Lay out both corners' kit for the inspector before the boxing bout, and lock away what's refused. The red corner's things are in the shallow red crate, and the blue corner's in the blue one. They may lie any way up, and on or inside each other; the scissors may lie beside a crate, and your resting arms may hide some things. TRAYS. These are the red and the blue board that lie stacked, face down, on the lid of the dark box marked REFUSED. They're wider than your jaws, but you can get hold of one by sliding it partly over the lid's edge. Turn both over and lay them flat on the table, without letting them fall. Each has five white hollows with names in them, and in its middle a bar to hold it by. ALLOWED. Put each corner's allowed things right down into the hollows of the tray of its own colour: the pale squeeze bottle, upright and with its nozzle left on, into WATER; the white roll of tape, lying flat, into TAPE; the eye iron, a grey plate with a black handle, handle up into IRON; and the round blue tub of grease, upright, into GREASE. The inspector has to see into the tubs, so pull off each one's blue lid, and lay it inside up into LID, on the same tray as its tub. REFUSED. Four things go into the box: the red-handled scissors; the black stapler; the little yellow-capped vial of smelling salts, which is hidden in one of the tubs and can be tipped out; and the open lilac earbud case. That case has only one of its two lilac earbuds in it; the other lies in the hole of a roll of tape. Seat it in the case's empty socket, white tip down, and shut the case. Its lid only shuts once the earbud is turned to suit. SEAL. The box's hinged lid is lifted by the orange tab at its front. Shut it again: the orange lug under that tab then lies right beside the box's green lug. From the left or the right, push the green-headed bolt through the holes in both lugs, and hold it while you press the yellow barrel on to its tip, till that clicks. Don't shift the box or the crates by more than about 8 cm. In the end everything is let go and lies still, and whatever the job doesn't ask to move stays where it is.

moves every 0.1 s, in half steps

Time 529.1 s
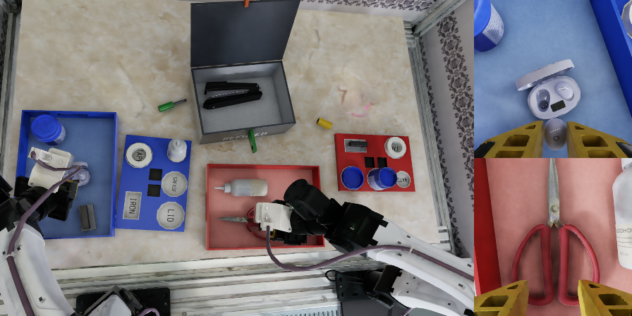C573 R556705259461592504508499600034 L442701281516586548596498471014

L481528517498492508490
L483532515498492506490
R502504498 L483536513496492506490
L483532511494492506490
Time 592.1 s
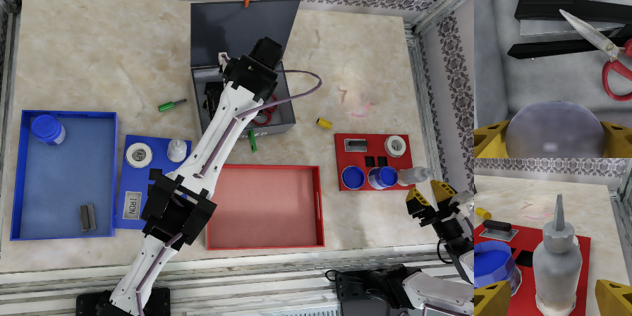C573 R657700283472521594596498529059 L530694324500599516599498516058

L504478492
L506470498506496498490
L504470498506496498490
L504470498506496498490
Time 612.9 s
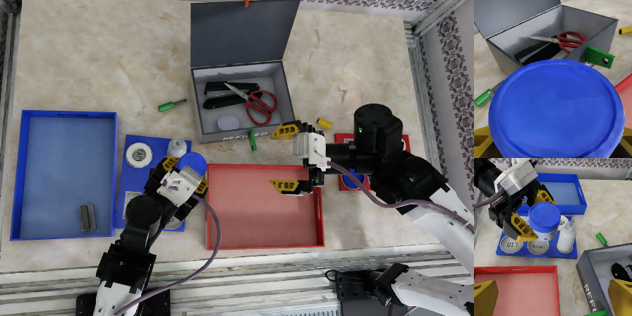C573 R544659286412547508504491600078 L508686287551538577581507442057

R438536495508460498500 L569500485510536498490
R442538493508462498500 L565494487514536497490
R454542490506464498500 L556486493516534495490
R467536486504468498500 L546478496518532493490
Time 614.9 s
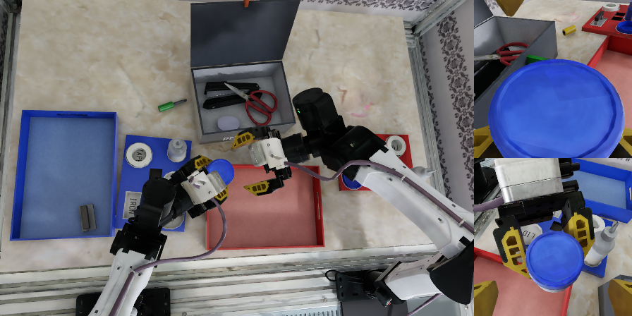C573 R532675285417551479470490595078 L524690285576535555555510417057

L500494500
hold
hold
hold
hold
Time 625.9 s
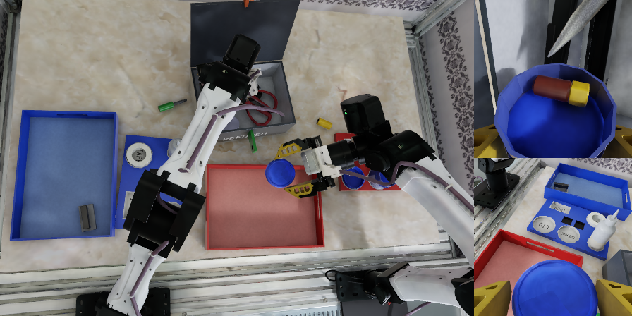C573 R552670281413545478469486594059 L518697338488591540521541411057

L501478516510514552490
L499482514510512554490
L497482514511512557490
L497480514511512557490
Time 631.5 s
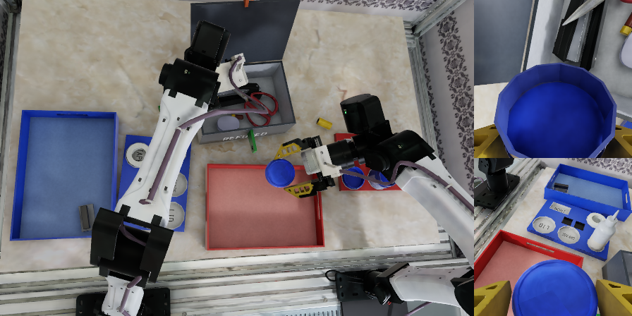C573 R552670281413544478469486594059 L511680332510591540539534414057

L516446447510516456490
L524454453512518456490
L520464449512518456490
L518470455510516462490
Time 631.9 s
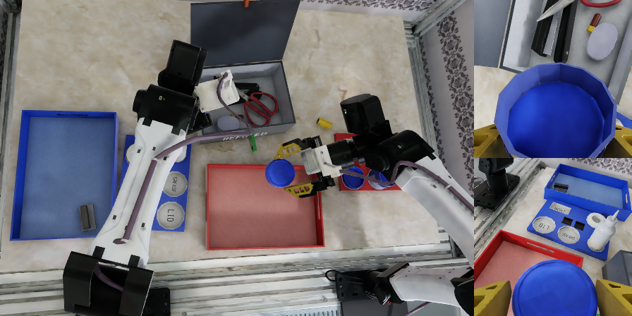C573 R552670281413544478469486594059 L508677319524589538541527413057

L512460451512516460490
L514456449516518459490
L516466453514516463490
L514466447514516463490
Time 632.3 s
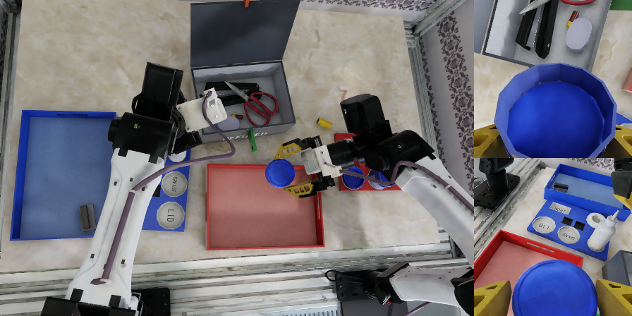C573 R552670281413544478469486594059 L505676310534586539542523412057

L517468443516518461490
L518472453514518465490
L515472445512518462490
L515472441514520459490
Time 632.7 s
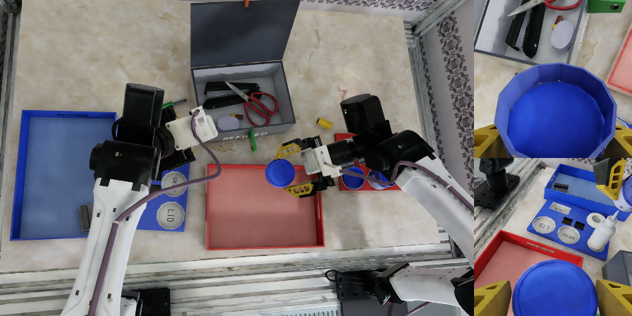C573 R552670281413544478469486594059 L503676301543582539542521412057

L514478447512518462490
L515480441512520460490
L517480437514522457490
L519486445512520460490
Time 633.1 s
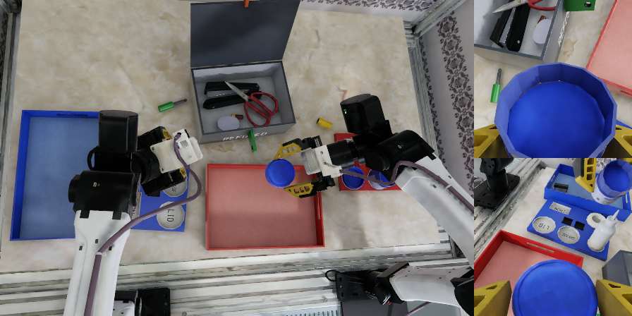C573 R552670281413544478469486594059 L499678291552577539543516411057

L519490441512522456490
L521494439514524451490
L520496447512522455490
L524496463514522455490
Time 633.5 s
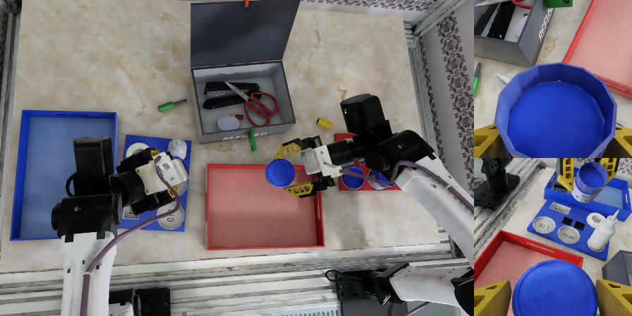C573 R552670281413544478469486594059 L497682283561570537542511410057

L531492475518524453490
L533520483516522457490
L532542493514518465490
L532526501513516473490
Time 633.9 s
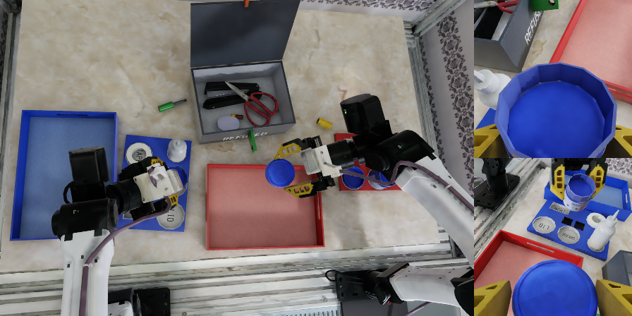C573 R552670281413544478469486594059 L498690280569563534539507408057

L528532507515514477490
L524534511517512477490
L524536507513512477490
L524534505511512478490
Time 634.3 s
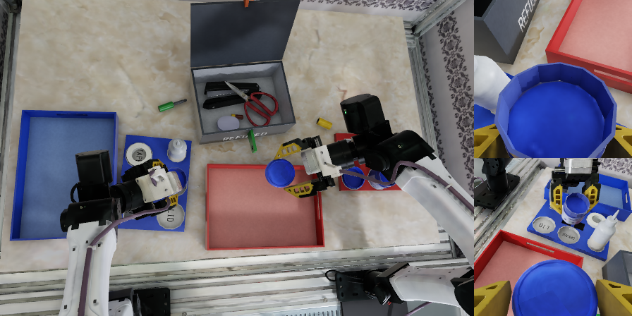C573 R552670281413544478469486594059 L498699281570562534538507408057

L524520509515510479490
L524518507515510479490
L524516501511510478490
L524508499511510478490
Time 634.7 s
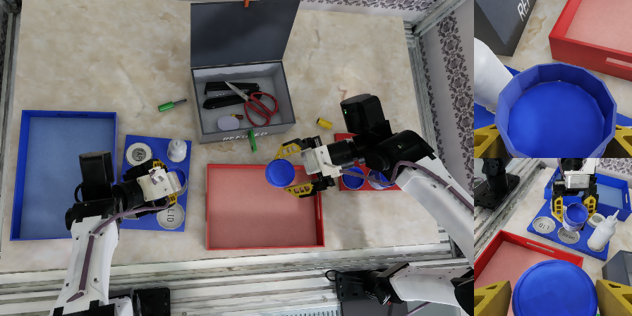C573 R552670281413544478469486594059 L498705283570562536538510408057

L526496497509510478490
L526494493509510478490
L526496491507510478490
L527502487505510478490
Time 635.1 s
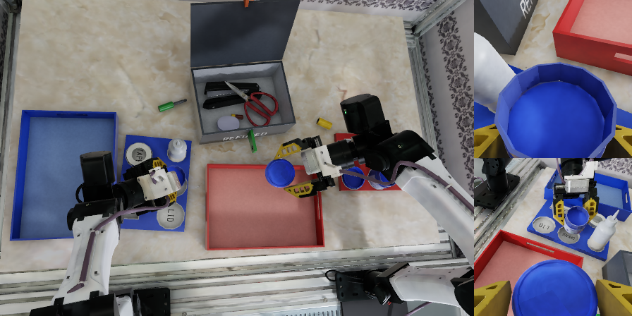C573 R552670281413544478469486594059 L497707284570561537538513408057

L527504487503510476490
L527504487503510476490
L527496487503510478490
L527488487505510478490
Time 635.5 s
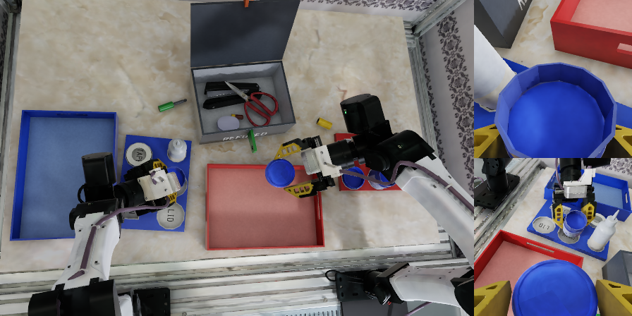C573 R552670281413544478469486594059 L497710284570561537538512408057

L527482487505510478490
L527484485503510478490
L527484483503510478490
L527484485503510476490
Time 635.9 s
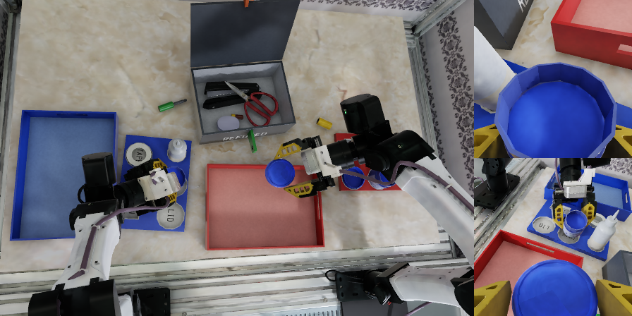C573 R552670281413544478469486594059 L498710284571560537538513408057

L527484485503510478490
L522484491503508480490
L518484493503508484490
L512486495501506488490
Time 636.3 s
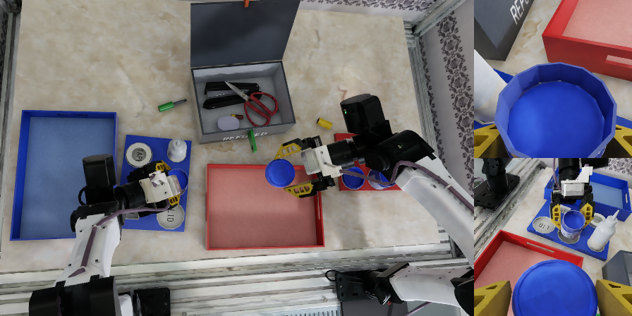C573 R552670281413544478469486594059 L500709283575556536536512407057

L508492496498504492490
L504494498
hold
hold
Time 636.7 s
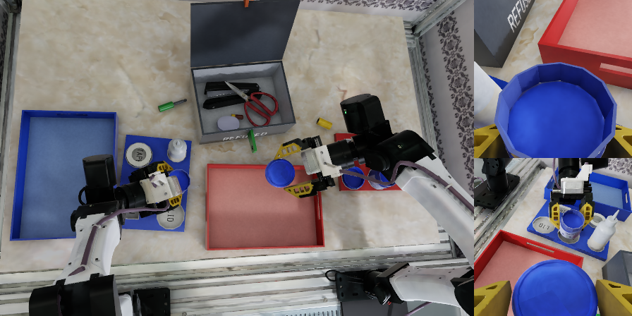C573 R552670281413544478469486594059 L501708282578553535535510407057

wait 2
L498506502
L498512502
L496518504
L494520506502498502490
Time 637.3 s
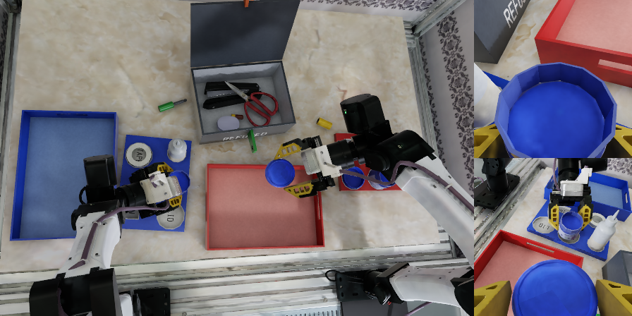C573 R552670281413544478469486594059 L501710281578553533535507406057

L494514508506498502490
L494506508508498502490
L502502504508500502490
L510504500
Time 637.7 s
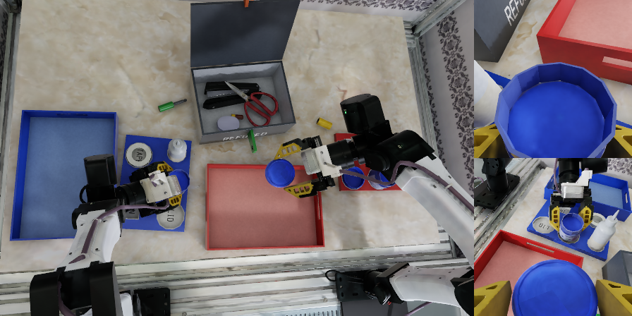C573 R552670281413544478469486594059 L501711282578553534535509407057

L514504499
L518506497
L510506500502496492490
L502506504501494484490
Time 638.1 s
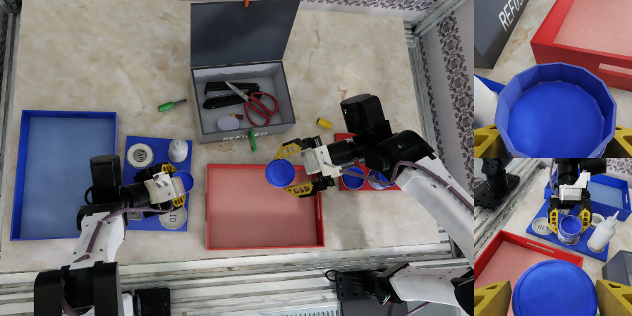C573 R552670281413544478469486594059 L504711282579551533534509406057

L500508504499494474490
L500508500499496470490
L500508498501498476490
L504500498503500480490
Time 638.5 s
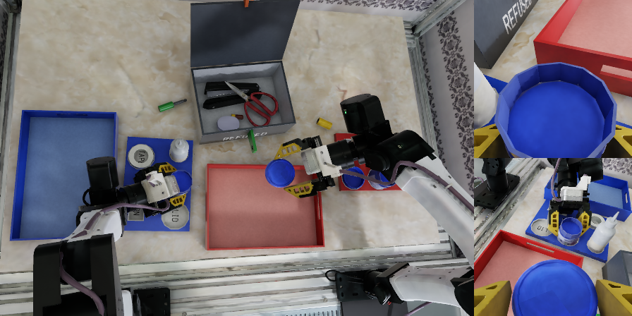C573 R552670281413544478469486594059 L504713283585541533535503407057

L504502498503498486490
L504504496503498488490
L506508494500498490490
L508514494498498492490
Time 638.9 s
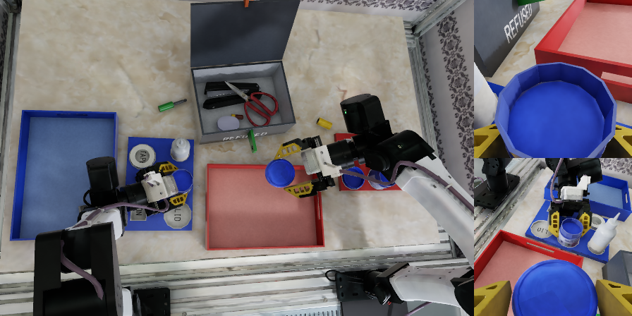C573 R552670281413544478469486594059 L505712283587535534535503406057

L506518492496498494490
L504522492496496496490
L502522490494496500490
L502522490492494502490
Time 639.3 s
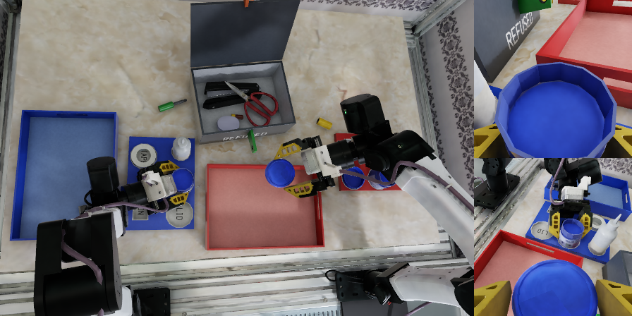C573 R552670281413544478469486594059 L505712284589530534535502406057

L500522490494496506490
L500522490494496506490
L501522488494496506490
L501522488494496506490
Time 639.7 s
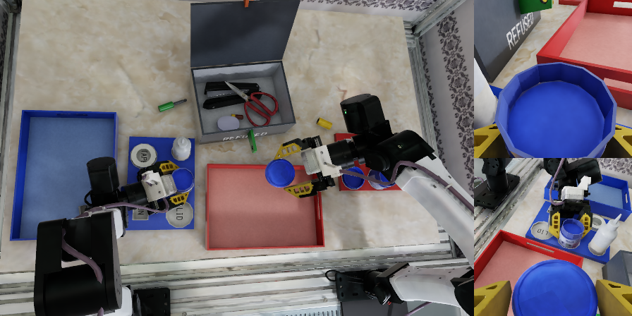C573 R552670281413544478469486594059 L505712284589530534535502406057

L500522490494496506490
L500522490494498506490
L498522490494498506490
L498522490494498508490
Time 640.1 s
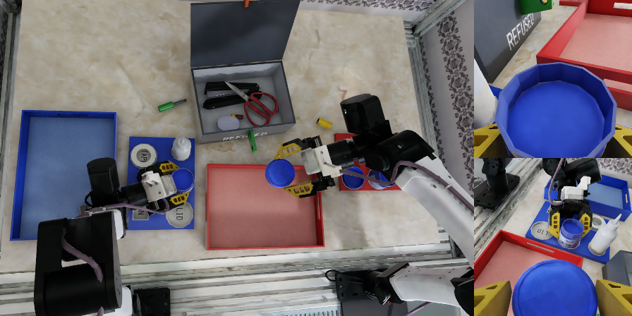C573 R552670281413544478469486594059 L506712284589529534535502407057

L498522490494498508490
L498522490494498508490
L498522490496498508490
L498522490496498508490
L498522492496498508490
L498520492496498508490
L498520492496498508490
L502518494495498512490
L504514496495498516490
L506510498495500520490
L506506500495500522490
L498510502493496518490
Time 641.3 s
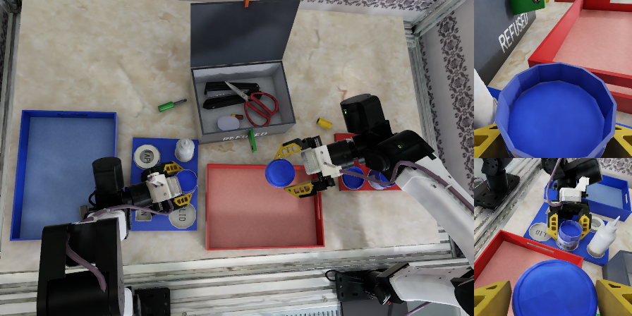C573 R552670281413544478469486594059 L508712283589533533533505406057

L494512506492494510490
L492514506492494506490
L492514506492494502490
L492516506492494502490
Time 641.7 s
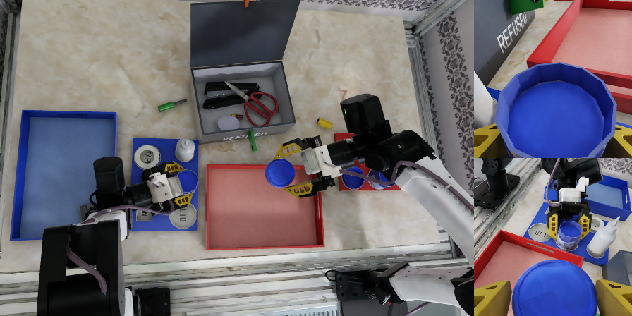C573 R552670281413544478469486594059 L508712283589533532532506406057

L492516506492492504490
L490516506490492506490
L490514506490492506490
L490516506490492506490
L492514506492492506490
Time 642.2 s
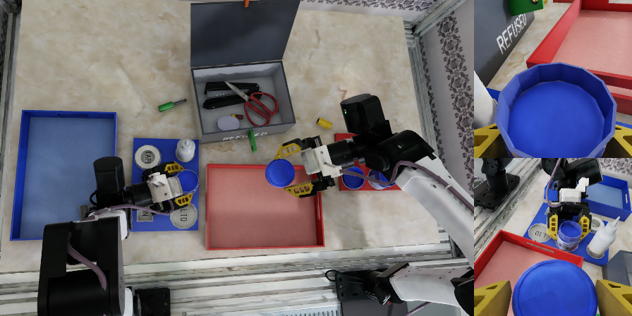C573 R552670281413544478469486594059 L508712283589532532532505405057

L492514506492492506490
L492512504494494506490
L492512504494494506490
L492512504496494506490
L492512504496494506490
L492512504496494506490
L492512504496494506490
L492512504496494506490
L492512504496494506490
L492512504496494506490
L498506502498498504490
L502500498500502500490
L502502498
hold
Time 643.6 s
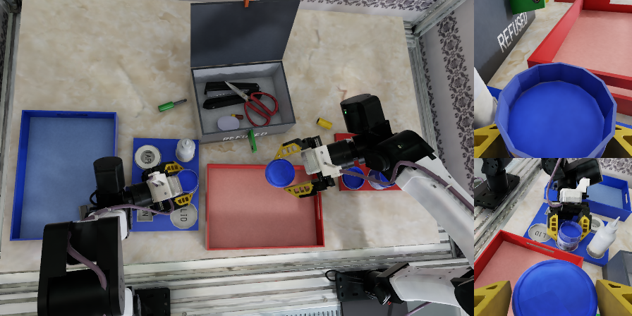C573 R552670281413544478469486594059 L508712283589532532533503406057

L502502498500502500514
L502502500500502500513
L502502500500502500512
L504498496
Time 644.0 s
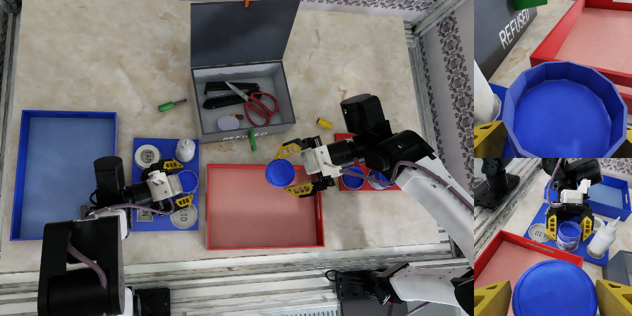C573 R552670281413544478469486594059 L508713284588533533534502406068

L504496496
L504496496
L504496496
L504498496
L504498496
L504498496
L502498496
L502498496
L504498496
L504498496
L502498496
L502498496
L504498496
L504498496
L502498496
L502496496
L500492496502502500500
L498490494
L496488494
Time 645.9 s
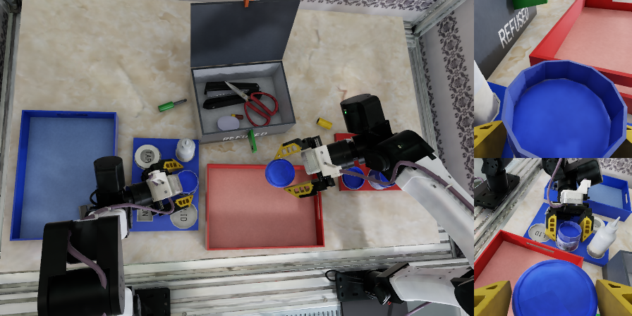C573 R552670281413544478469486594059 L508713283588534532534501406068

L494484494
L492480496506502498500
L494480498506502498500
L496478500506502498500
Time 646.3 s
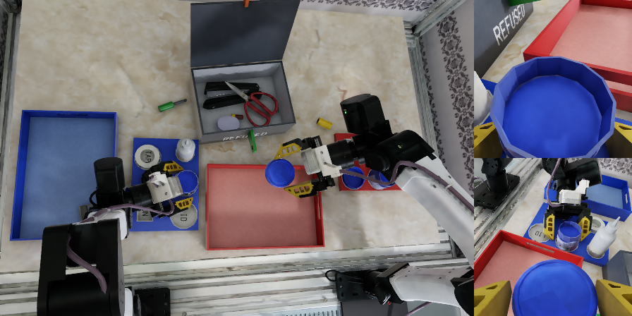C573 R552670281413544478469486594059 L508713282588535531533501406068

L496478502506500496500
L496478504506500496500
L496478504506500496500
L496478504506500496500
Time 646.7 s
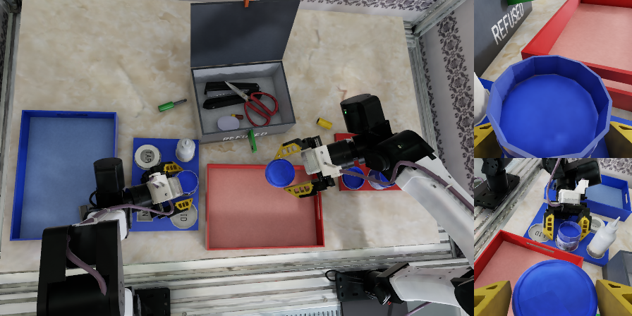C573 R552670281413544478469486594059 L507713282588535531533500406068

L498478504506500496500
L500478506508500496500
L502482506508502496500
L502486504506502496500
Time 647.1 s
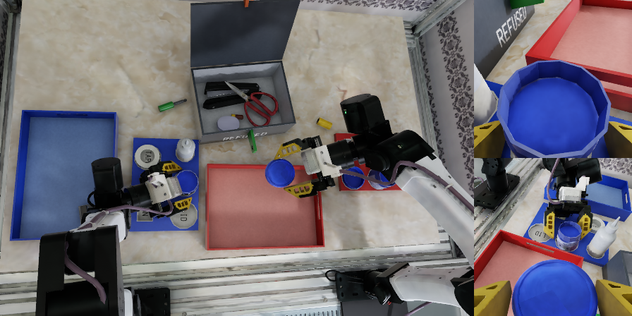C573 R552670281413544478469486594059 L507712282588535532534502406068

L502490502504502496500
L502490500504502496500
L502490500504502496500
L502492500
L502494500
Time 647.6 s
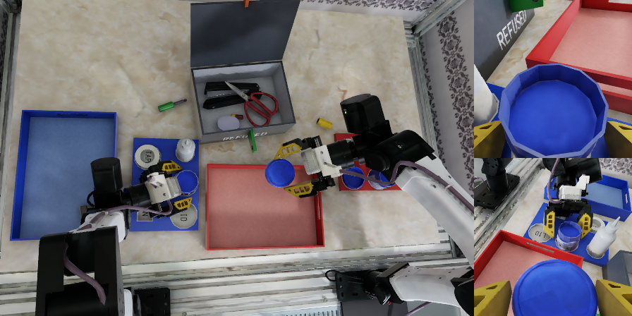C573 R552670281413544478469486594059 L507711282589534532533502406068

L502496502
hold
hold
hold
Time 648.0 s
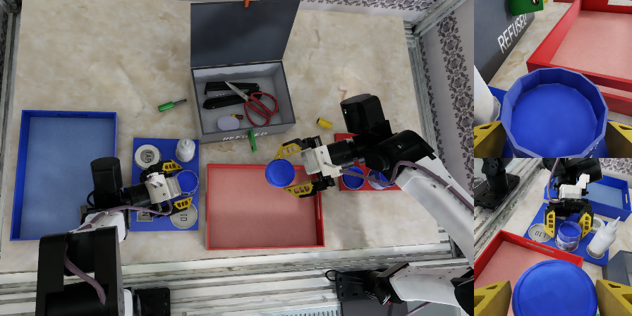C573 R552670281413544478469486594059 L507710282589533532533503406068

hold
hold
hold
L504502498
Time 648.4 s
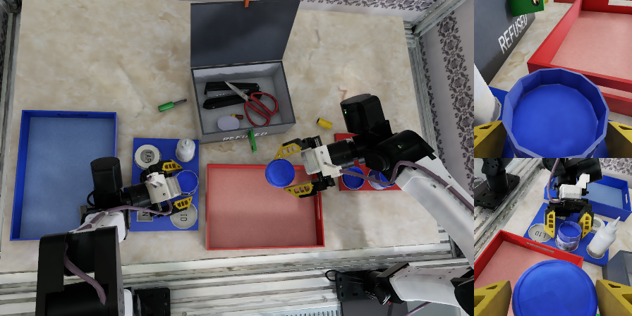C573 R552670281413544478469486594059 L507710282589533532533503406068

L510502498
L510502500
L510502504
L508502506
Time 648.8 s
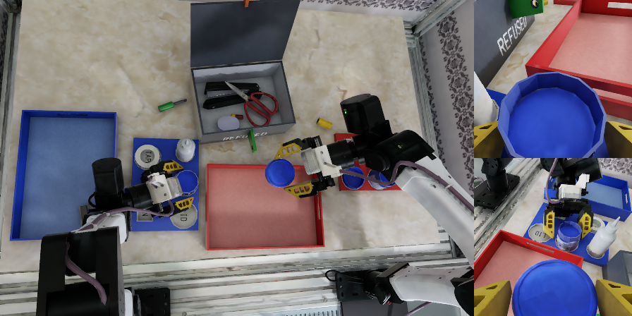C573 R552670281413544478469486594059 L508710282589532532533503406068

L506504504
L504506502498500502460
L502508502498500502460
L502508500498500502460
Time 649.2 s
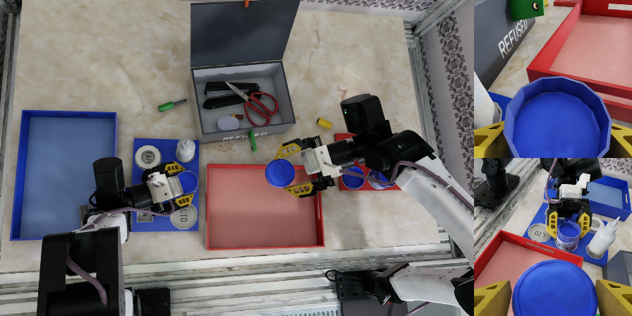C573 R552670281413544478469486594059 L508710283589532533533503406057

L502508500498500502460
L502508500498500502460
L502508500
L500508500
L500508502
L500508502
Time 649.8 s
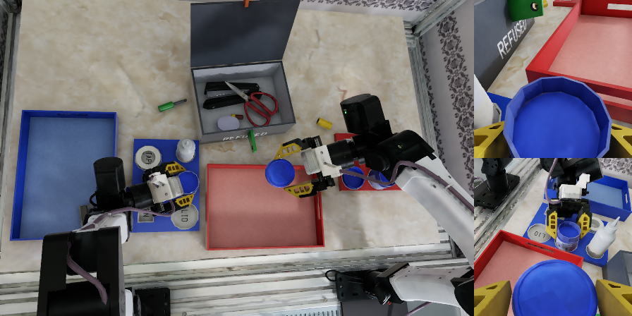C573 R552670281413544478469486594059 L509710282589531532533503406057

L500508502
L500508502
L498506500
L498506500
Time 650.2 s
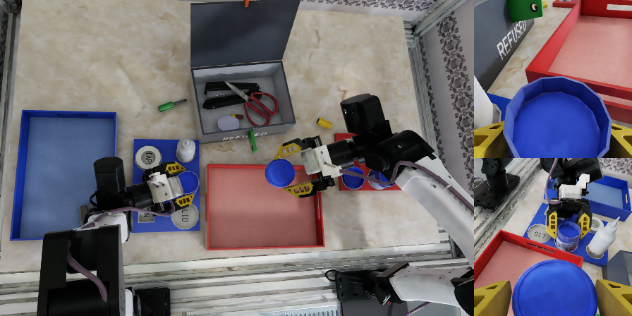C573 R552670281413544478469486594059 L509710283590531532533504406057

L498506500
L498506500
L498506500
L498506500
L498506502
L498506502
L500504500
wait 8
L500504500496500504490
hold
L500502498496500504490
L498502496496498506490
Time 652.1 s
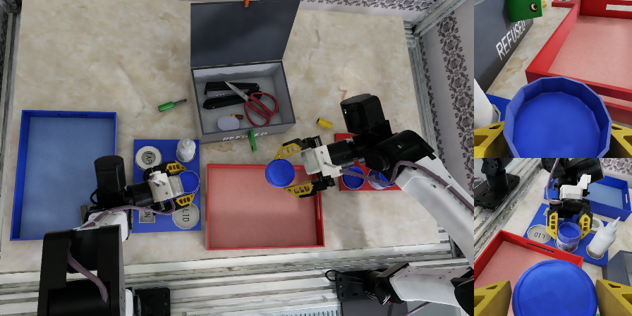C573 R552670281413544478469486594059 L509710283590531531532503405057

L496508496496498506490
L494512496496496504490
L494516494496496504490
L494520494496496504490
L494518494496496504490
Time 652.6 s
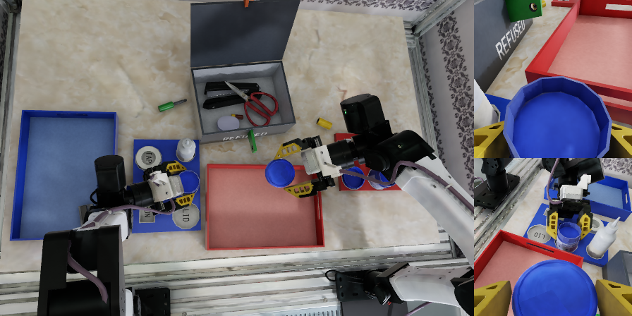C573 R552670281413544478469486594059 L509710283590532531531503405057

L494518494496496504490
L494518494496496504490
L494518494496496504490
L494518494496496504490
L494518494496496504490
L494518494496496504490
L494518494496496506490
L494518494496496506490
L494518494496496506490
L492518494496496506490
L494518494496496506490
L494518494496496506490
L498508496494498504490
L504498498494502506490
L504496498494502506490
